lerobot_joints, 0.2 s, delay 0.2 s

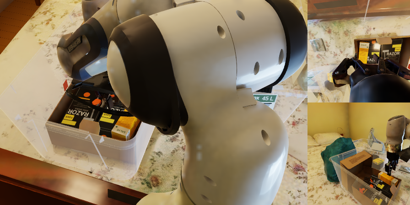R joints -1 4 45 -134 -7 129 48, 352 319 190, -5 -12 -99, -2 99 -12, 66. Camera -208 9 936, 62 23 -75, 36 -93 0
{"j1.pos": -1.4, "j2.pos": 3.8, "j3.pos": 44.9, "j4.pos": -133.7, "j5.pos": -7.0, "j6.pos": 129.1, "j7.pos": 48.5, "grip.pos": 76}

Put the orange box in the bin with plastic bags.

{"j1.pos": -0.9, "j2.pos": 7.7, "j3.pos": 44.3, "j4.pos": -133.3, "j5.pos": -9.7, "j6.pos": 131.0, "j7.pos": 50.6, "grip.pos": 75}
